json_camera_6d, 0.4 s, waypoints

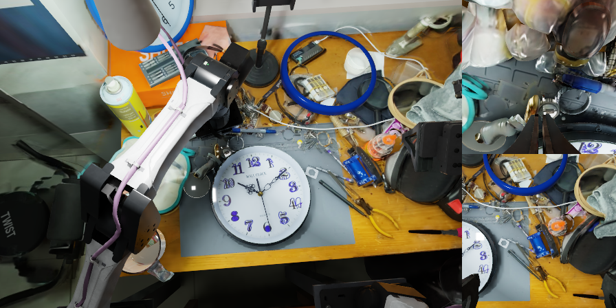R 318 -26 475, -4 -22 97, 100 -6 3, 90. L -34 -55 727, -2 27 96, 94 -31 10, 3. Camera 760, 0 -28 -96
{"right": {"position": [0.318, -0.026, 0.475], "rotation": [-0.052, -0.973, -0.223, 0.998, -0.060, 0.030], "gripper": 0.090}, "left": {"position": [-0.034, -0.055, 0.727], "rotation": [-0.331, -0.911, 0.246, 0.944, -0.315, 0.103], "gripper": 0.003}}

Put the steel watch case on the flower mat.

{"right": {"position": [0.318, -0.026, 0.475], "rotation": [-0.052, -0.973, -0.223, 0.998, -0.060, 0.030], "gripper": 0.090}, "left": {"position": [-0.027, -0.051, 0.735], "rotation": [-0.335, -0.906, 0.260, 0.942, -0.318, 0.105], "gripper": 0.003}}
